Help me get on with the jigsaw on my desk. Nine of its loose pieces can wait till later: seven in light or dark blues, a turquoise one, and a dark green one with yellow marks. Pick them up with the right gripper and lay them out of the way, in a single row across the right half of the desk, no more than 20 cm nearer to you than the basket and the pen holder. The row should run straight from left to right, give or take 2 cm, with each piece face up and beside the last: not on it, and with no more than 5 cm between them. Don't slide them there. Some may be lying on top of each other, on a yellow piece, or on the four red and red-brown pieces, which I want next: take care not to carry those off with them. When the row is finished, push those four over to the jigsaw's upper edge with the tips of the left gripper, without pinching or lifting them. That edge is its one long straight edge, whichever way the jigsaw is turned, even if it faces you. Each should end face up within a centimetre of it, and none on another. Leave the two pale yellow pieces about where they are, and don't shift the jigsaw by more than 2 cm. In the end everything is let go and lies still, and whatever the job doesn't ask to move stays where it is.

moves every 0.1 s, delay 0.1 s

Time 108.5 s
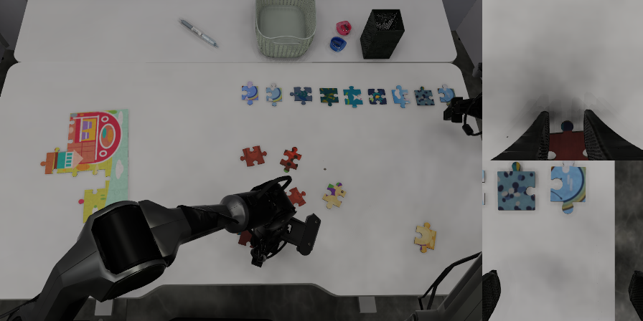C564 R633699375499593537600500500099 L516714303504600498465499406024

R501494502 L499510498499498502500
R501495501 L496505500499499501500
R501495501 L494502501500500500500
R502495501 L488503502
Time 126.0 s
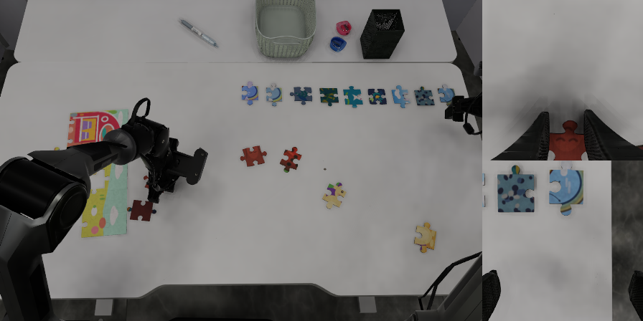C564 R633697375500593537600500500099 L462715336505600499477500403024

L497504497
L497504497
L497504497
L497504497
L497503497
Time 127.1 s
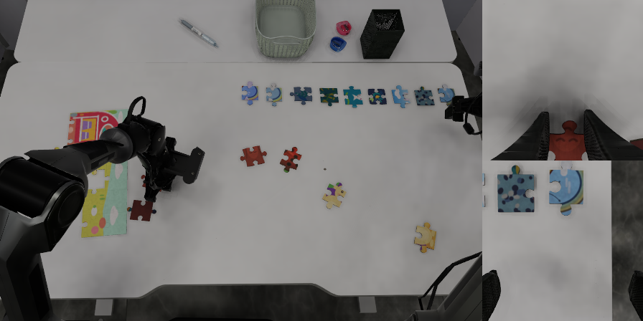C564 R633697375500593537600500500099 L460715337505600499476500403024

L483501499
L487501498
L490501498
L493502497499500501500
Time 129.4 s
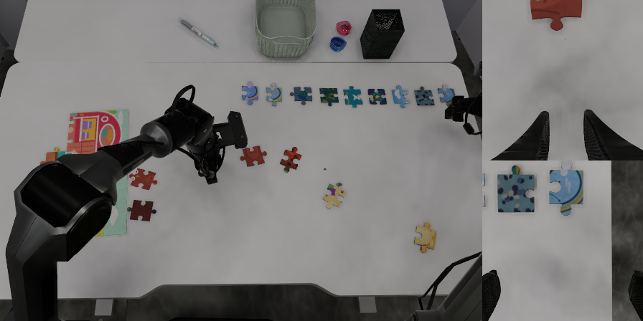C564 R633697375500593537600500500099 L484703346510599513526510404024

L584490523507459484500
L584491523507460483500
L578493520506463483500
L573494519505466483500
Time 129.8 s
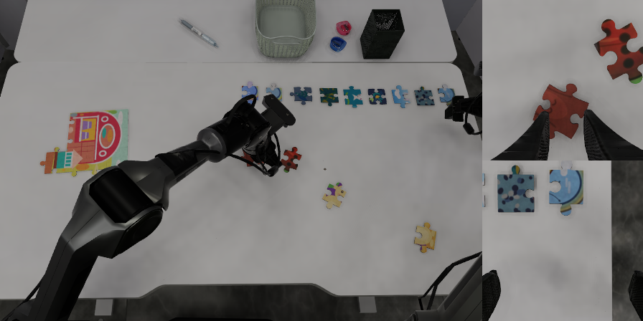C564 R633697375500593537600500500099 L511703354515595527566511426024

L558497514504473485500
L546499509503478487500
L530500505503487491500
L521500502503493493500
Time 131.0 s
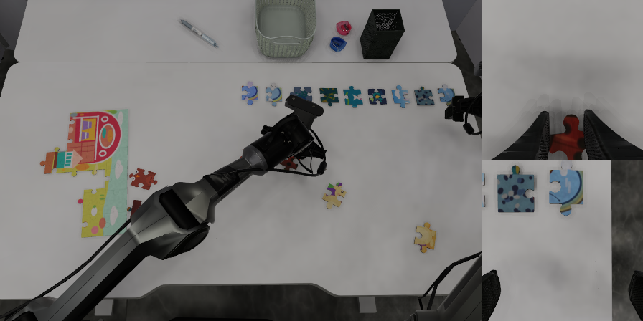C564 R633697375500593537600500500099 L533711361517591538591501458024

L505487501502501497500
L505487501502501498500
L506486501502501497500
L507484502503500497500
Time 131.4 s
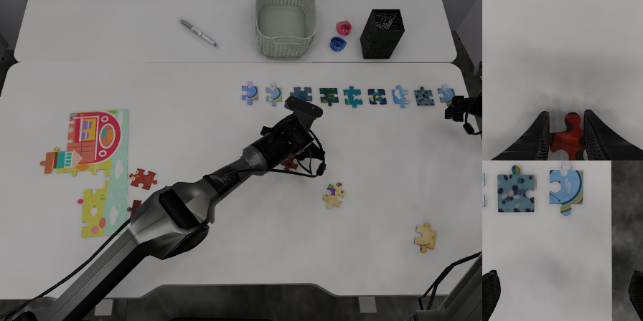C564 R633697375500593537600500500099 L532712360516591537591501458024

L506486501502500497500
L506485501502500497500
L506485501503500497500
L506485501502500497500
L507485501502501497500
L507484502503500497500
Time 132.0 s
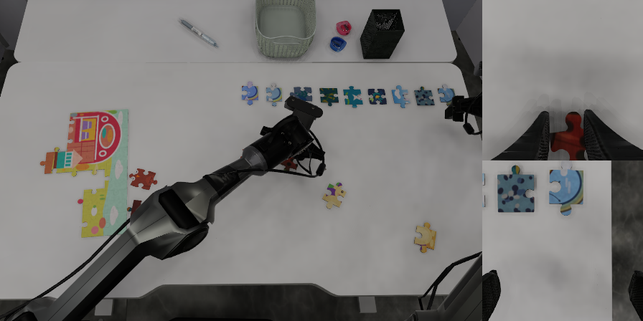C564 R633697375500593537600500500099 L532712360516591538591501458024

L506486501502500497500
L506487501502500497500
L506487501502500497500
L506487500502500497500
L506487500502500497500
L506487501502500497500
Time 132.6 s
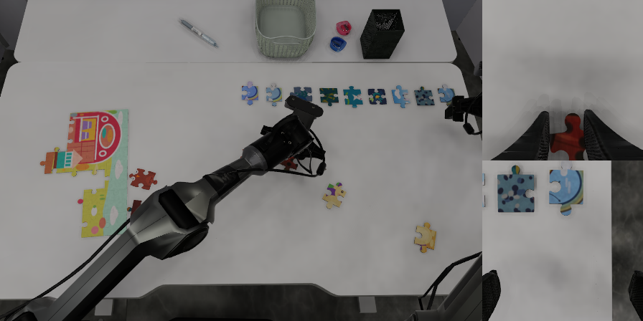C564 R633697375500593537600500500099 L532712360516591538591501457024

L507485502502500497500
L507484502503500497500
L506485501502500497500
L506487500502500497500
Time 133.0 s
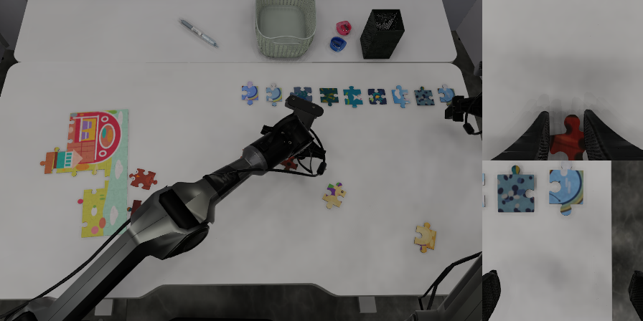C564 R633697375500593537600500500099 L532711361517591538591501458024

L506487500502501497500
L506486501502500497500
L507484501502500497500
L507483502503500497500
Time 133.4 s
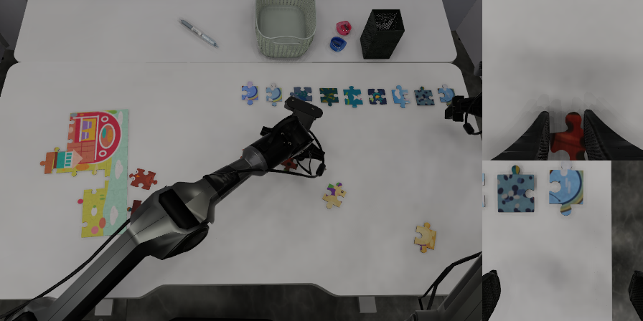C564 R633697375500593537600500500099 L532712360516591538590502457024

L506485501502500497500
L506487500502500497500
L506488500
L506487500502500498500
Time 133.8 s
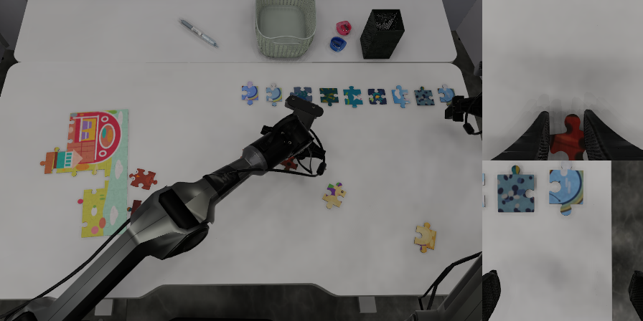C564 R633697375500593537600500500099 L532712360516591538590501457024

L507485501502500497500
L507484501502500497500
L506487500502500497500
L505488500
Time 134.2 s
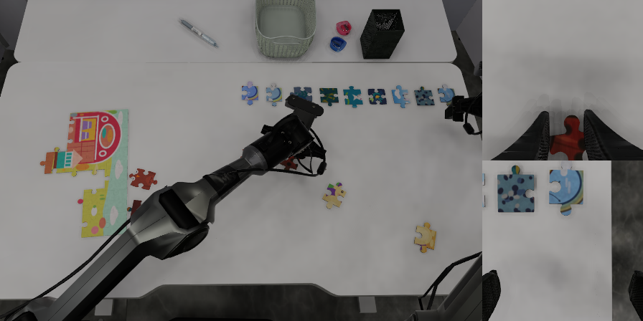C564 R633697375500593537600500500099 L533711361517591538591501458024

L505488500
L506485501502500497500
L507484501502500497500
L507484502503500497500
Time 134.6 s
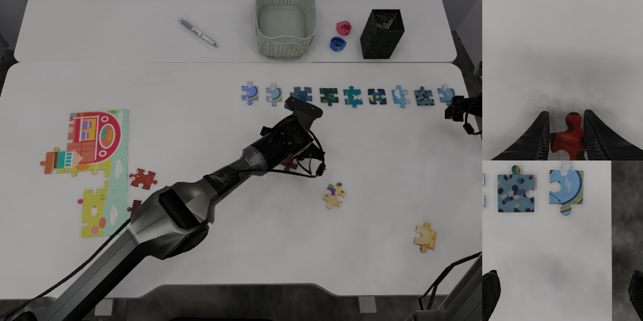C564 R633697375500593537600500500099 L532712360516591537590502457024

L507484501502500497500
L506487500502501497500
L506487500502501497500
L510488497502499497500
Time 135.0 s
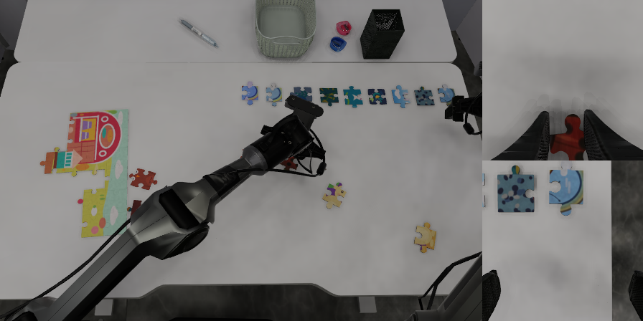C564 R633697375500593537600500500099 L532711361517591538591501458024

L515487496502497496500
L517487497503497495500
L516491497503498496500
L511500497502499497500
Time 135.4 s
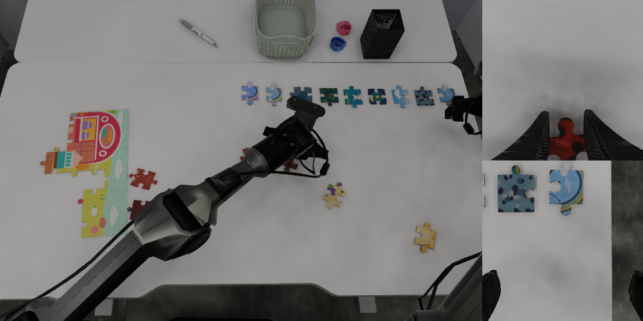C564 R633697375500593537600500500099 L534712361517590539591500460024

L506506497501499499500
L502511497499500500500
L501512498497500500500
L503509493498500499500
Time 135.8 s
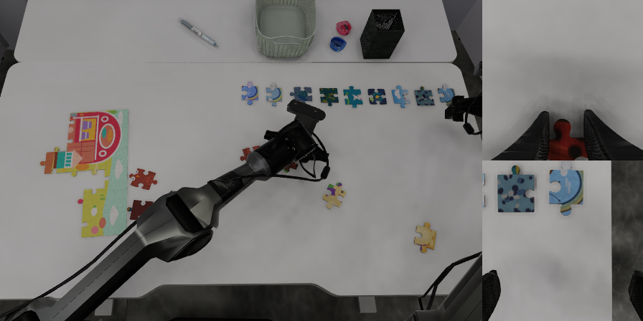C564 R633697375500593537600500500099 L535714360517590540592500461024

L504507487500501500500
L503507478499507500500
L503508472497513500500
L500508471496519501500
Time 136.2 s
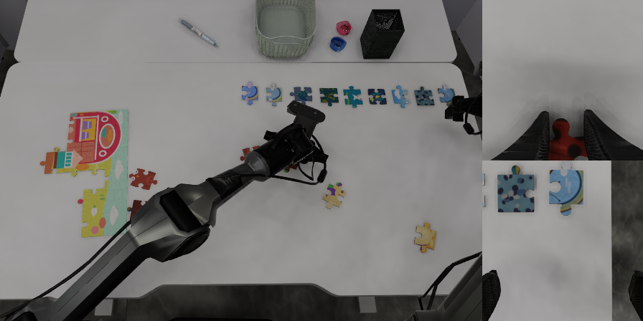C564 R633697375500593537600500500099 L534714359519589541590500457024

L497508473496523501500
L497507473495527502500
L497506473494530504500
L495507470492532506500
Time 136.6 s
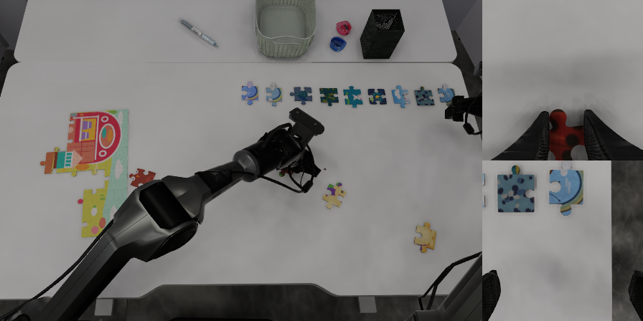C564 R633697375500593537600500500099 L533714353528590533576500435024

L492508466491533508500
L488508466491531510500
L486508466491530510500
L484507469492527511500
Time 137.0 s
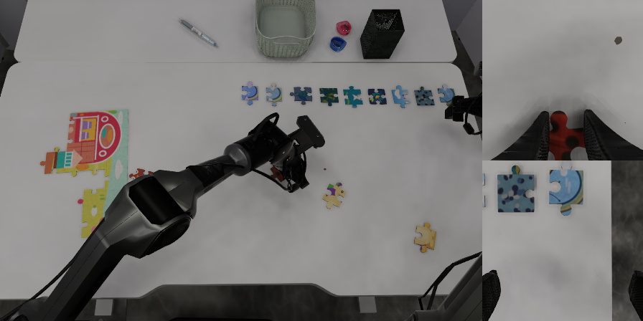C564 R633697375500593537600500500099 L531714347531593518548501413024

L483505472492525511500
L479505475493522513500
L476505478494521514500
L474506479494519515500
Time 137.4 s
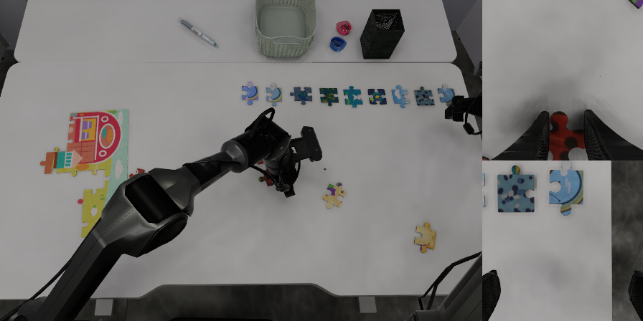C564 R633697375500593537600500500099 L527714342524597507523501403024

L472507480495519515500
L471507481496519514500
L471507482496519513500
L472506485497518510500
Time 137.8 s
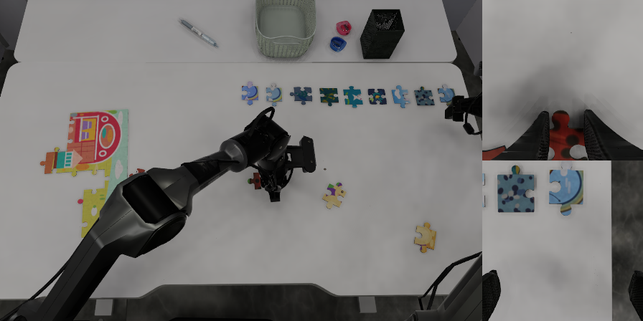C564 R633697375500593537600500500099 L520715338513599502503501400024

L473506488498518508500
L473506489499518506500
L473505491499518505500
L473505493499518504500
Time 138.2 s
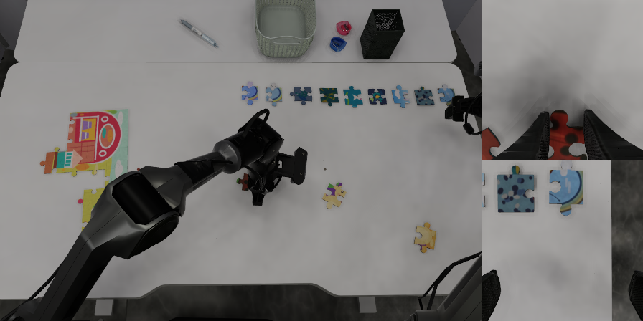C564 R633697375500593537600500500099 L513715335507600500482501402024

L474505494498517503500
L474504495498516502500
L475504496498515501500
L475504499498513501500
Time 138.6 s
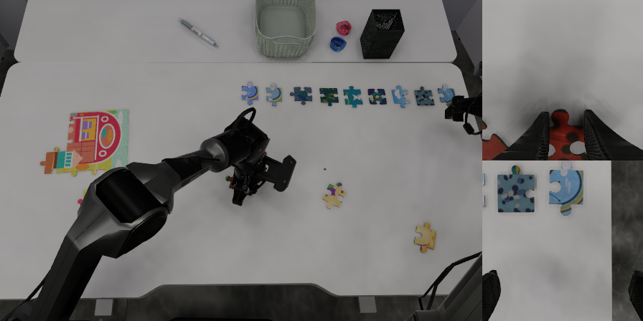C564 R633697375500593537600500500099 L506715335505600499464501407024

L476504500499510501500
L476503502499506501500
L476503503499504501500
L477503505
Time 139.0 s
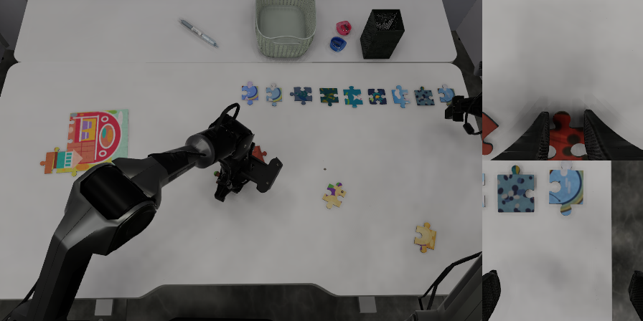C564 R633697375500593537600500500099 L499715336505600498453501412024

L477503506
L477503506
L477503506
L477503506
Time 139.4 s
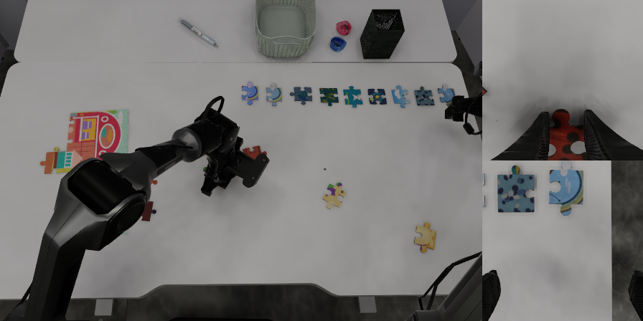C564 R633697375500593537600500500099 L492715339504600498452500412024

L477503506
L477503506
L478503506
L478503506
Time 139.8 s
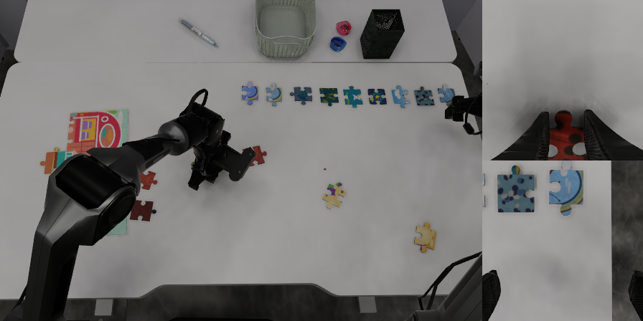C564 R633697375500593537600500500099 L485715342504600497452500412024

L478502506
L478502506
L478502506
L479503506499497500500
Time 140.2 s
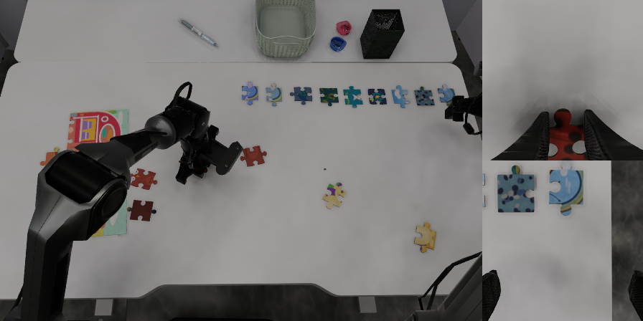C564 R633697375500593537600500500099 L479715345504600497452500412024

L479502506499496500500
L481502507499492499500
L481502509499490499500
L485502507499490499500
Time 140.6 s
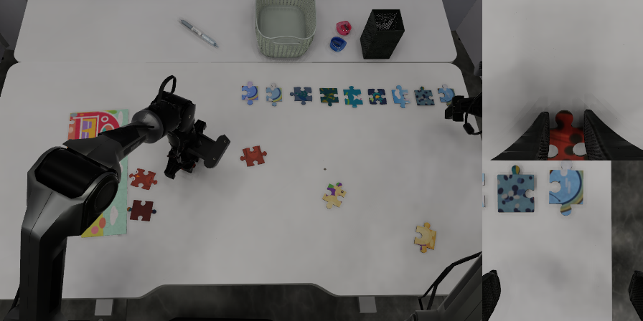C564 R633697375500593537600500500099 L472715349504600497456500410024

L489502505499491500500
L493503502499495501500
L495503500500499501500
L496503500
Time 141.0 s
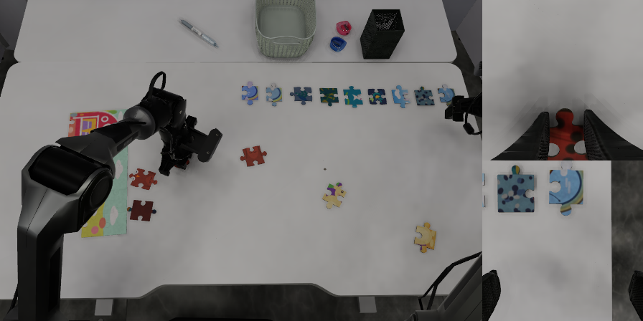C564 R633697375500593537600500500099 L469715350505600498462500407024

L497503500
L497503499
L497503499
L497503499
L497503499
L497503499
L497503499
L495504501498496500500
L494504502498492499500
L489504506498488499500
L486503509499485500500
L482503509499484500500
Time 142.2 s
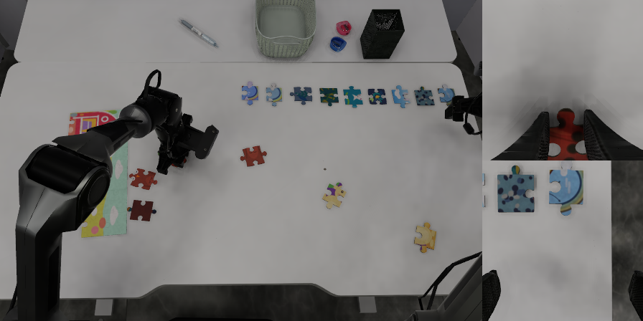C564 R633697375500593537600500500099 L466715352505600498468500405024

L481503508499483500500
L480503506499487500500
L479502503499490501500
L479502501499495500500
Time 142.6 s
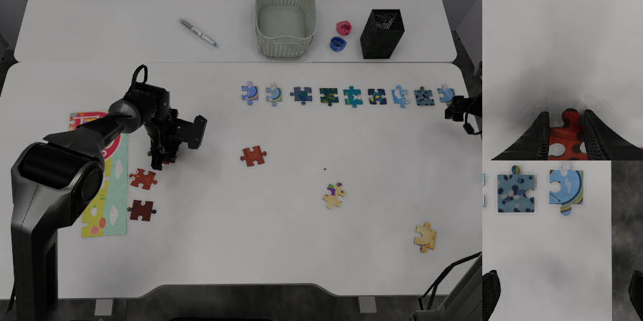C564 R633697375500593537600500500099 L460715355505600499483500401024

L480502499
L481502498
L482502498
L485502498
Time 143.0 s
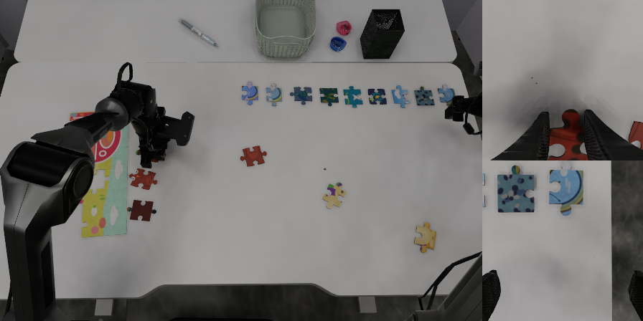C564 R633697375500593537600500500099 L454715356505600499486500401024

L489502498
L492503497499500501500
L494504497499501502500
L496504496
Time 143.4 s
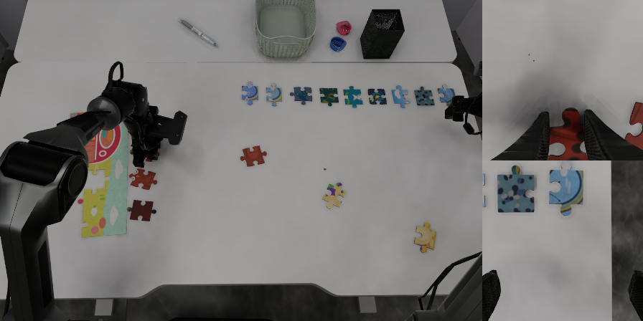C564 R633697375500593537600500500099 L451715356505600499486500401024

L497504496
L498504496
L498504496
L498504496
L498504496
L498504496
L498504496
L505484498500500500500
L513464499
L532456499501498497500
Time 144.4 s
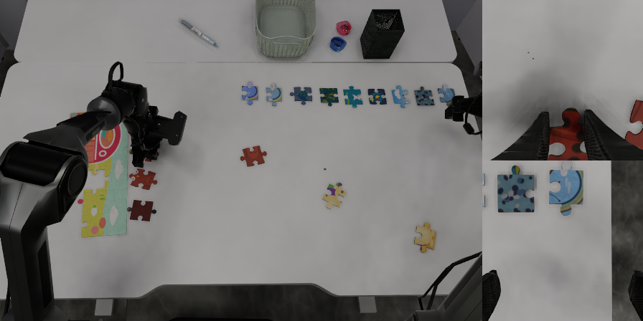C564 R633697375500593537600500500099 L450715356505600499486500401024

L551451501502495494500
L572464501502493492500
L584478499500492491500
L590485498500491491500
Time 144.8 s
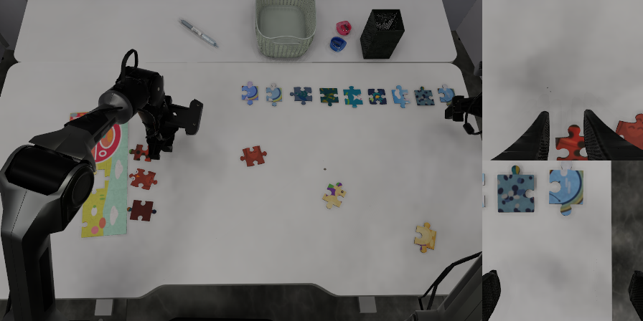C564 R633697375500593537600500500099 L460704356507600500489501401024

L592489497500491490500
L592489497500491490500
L592489498500491490500
L585492497500491491500
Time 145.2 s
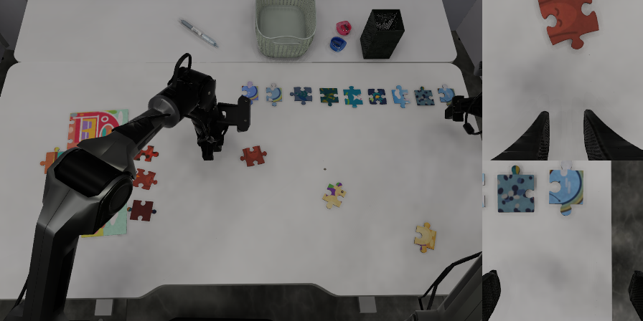C564 R633697375500593537600500500099 L488703357514599502498502400024

L578495496500492491500
L563498495499494492500
L551500495499495493500
L533504494499497495500
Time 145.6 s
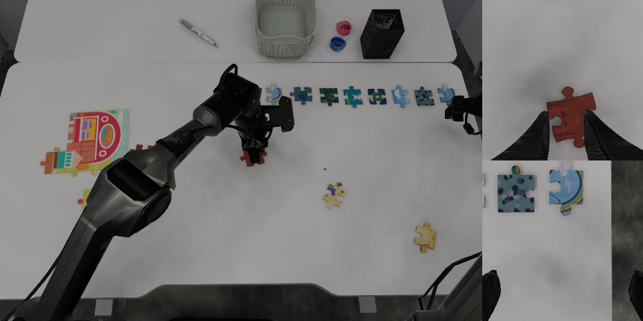C564 R633697375500593537600500500099 L513706357522598504507503400024

L521507494499498497500
L509502499501499498500
L503495505503500498500
L503490506503500498500
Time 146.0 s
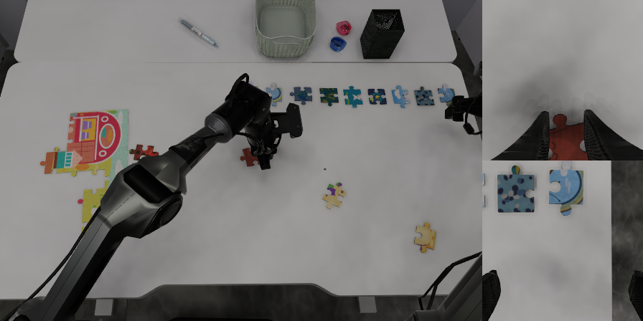C564 R633697375500593537600500500099 L517711355521598502510500400024

L504488505503500498500
L505487503502500498500
L505488502502500498500
L506488502502501498500
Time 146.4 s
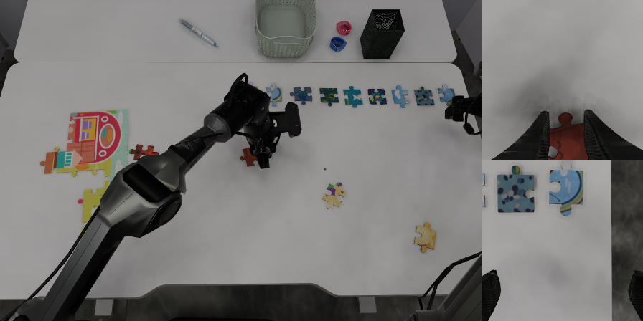C564 R633697375500593537600500500099 L516712356521598503510501401024

L506488501502501498500
L506488501
L506489501
L505489500
L505488500
L505488500
L505489500
L505488500
L505488500
L505489500
L505489500
L505488500
L505489500
L505489500
L505488500
L505489500
L505489500
L505489500
L505488500
L505489500
L508490500499498497500
L510491499496496495500
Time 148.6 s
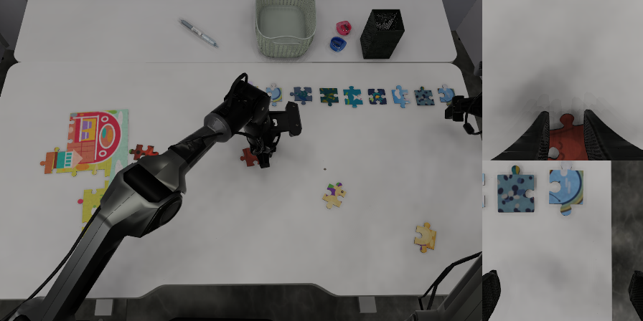C564 R633697375500593537600500500099 L516711357522598504510502401024

L511495499497496496500
L509499497498497498500
L508506497500499500500
L509511495500500501500
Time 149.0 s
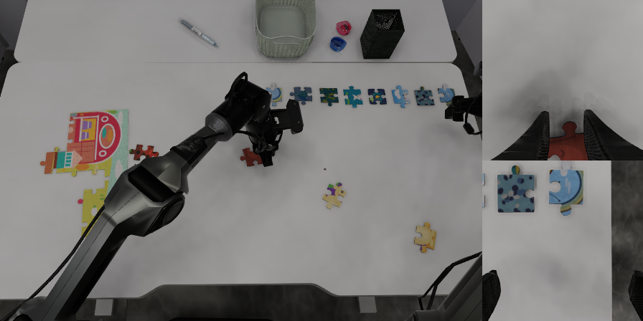C564 R633697375500593537600500500099 L518712357523597503513500401024

L507512494498500501500
L506512494497501500500
L499510495498500501500
L493509496499500503500
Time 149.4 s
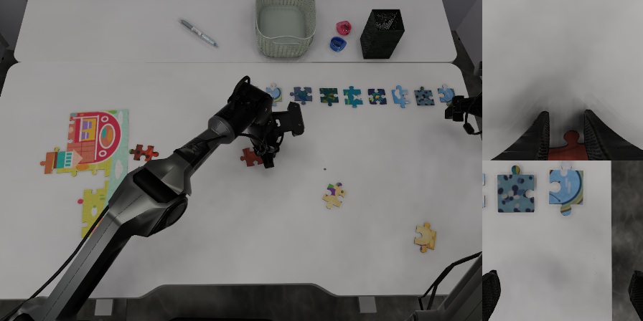C564 R633697375500593537600500500099 L518714358522597503513500401024

L488509491498504503500
L484509487497509503500
L481509485497514503500
L478509485497516503500
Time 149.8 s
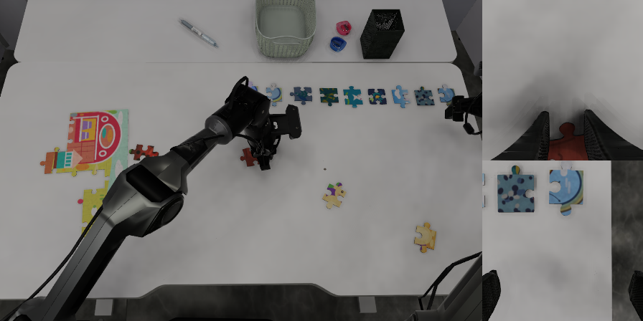C564 R633697375500593537600500500099 L516715356522598503508501400024

L476508486497517505500
L474507487497517507500
L473508487497516509500
L472507487497516510500
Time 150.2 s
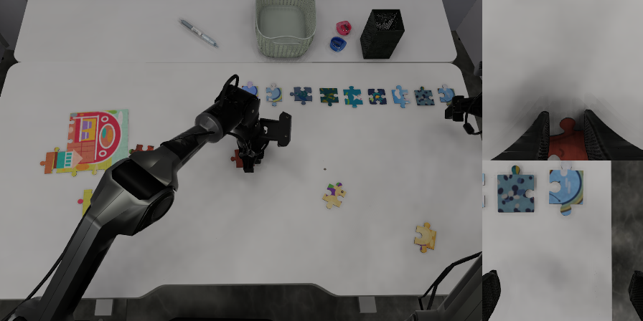C564 R633697375500593537600500500099 L510715354519598499489502401024

L472507489498515510500
L472507491499514509500
L472506493499514508500
L472507494500514508500
